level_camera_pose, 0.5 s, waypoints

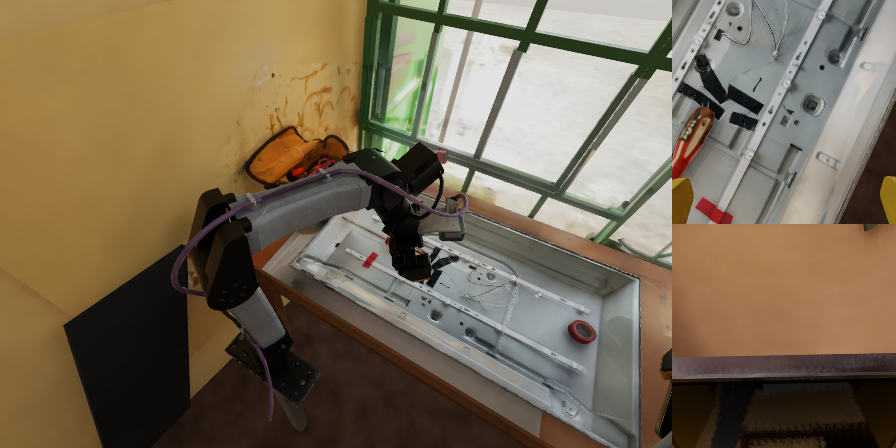R 666 629 146, -4 100 -5, 72 0 -69, 88. L 173 506 375, 52 85 -3, -10 3 -99, 92. Camera 722, 0 75 66, 100 0 0
R667657286496600495572500431088 L543627344552585497490503401092

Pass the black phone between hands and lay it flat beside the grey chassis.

R675672281493599489582499443046 L542628344550587496491501400093
